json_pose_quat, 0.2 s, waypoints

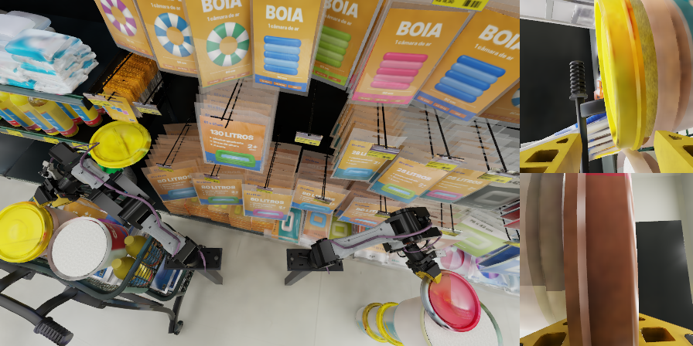R -68 -661 865, -86 -50 -10, -8 -5 100, 21. L 133 682 1058, -57 73 -38, 39 -17 -90, 46. Camera -172 2 1838, 49 -2 -87, 1 -100 2
{"right": {"position": [-0.068, -0.661, 0.865], "rotation": [0.581, 0.641, -0.371, -0.337], "gripper": 0.021}, "left": {"position": [0.133, 0.682, 1.058], "rotation": [0.541, -0.753, -0.352, 0.126], "gripper": 0.046}}

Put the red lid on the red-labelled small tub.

{"right": {"position": [-0.068, -0.660, 0.866], "rotation": [0.581, 0.642, -0.371, -0.336], "gripper": 0.000}, "left": {"position": [0.132, 0.682, 1.057], "rotation": [0.538, -0.755, -0.351, 0.128], "gripper": 0.047}}
